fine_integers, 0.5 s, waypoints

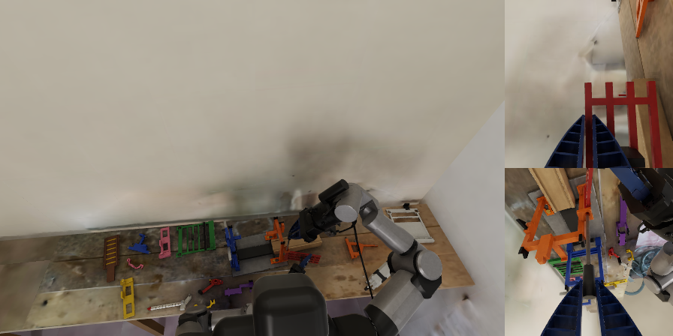R 367 -116 291, 8 51 -85, -99 16 1, 14. L 335 -198 133, 71 -70 0, 0 0 -100, 8. Camera -65 41 1203, 65 -4 -76, -9 -100 -3
36716,-11550,29064,-17352,20516,4927,1375,33531,-19795,13280,-7340,17562,-17579,785

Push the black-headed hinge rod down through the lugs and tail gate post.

36634,-11494,28125,-17412,20490,4881,0,33526,-19793,13280,-7322,17555,-17583,0
